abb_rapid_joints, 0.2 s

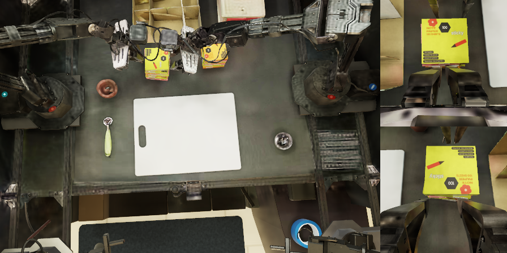R joints -15 17 14 21 23 -31, 101 50 89, 1 60 -80, 100 -1 0, 40. L joints 30 -13 47 -31 33 55, 117 156 97, -3 -52 -86, -100 4 1, 4. Camera -312 13 1002, 20 -1 -98, -5 -100 0
T_ROB_R: MoveAbsJ [-15.0,17.4,14.1,21.3,23.1,-30.5], vmax, fine, tool0;
T_ROB_R: g_MoveTo 40.4;
T_ROB_L: MoveAbsJ [29.9,-13.2,47.0,-31.4,32.7,55.1], vmax, fine, tool0;
T_ROB_L: g_MoveTo 4.0;

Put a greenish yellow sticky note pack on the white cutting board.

T_ROB_R: MoveAbsJ [-15.0,17.4,13.8,21.4,22.9,-30.2], vmax, fine, tool0;
T_ROB_R: g_MoveTo 39.9;
T_ROB_L: MoveAbsJ [29.8,-12.3,46.7,-31.7,32.6,54.6], vmax, fine, tool0;
T_ROB_L: g_MoveTo 3.2;
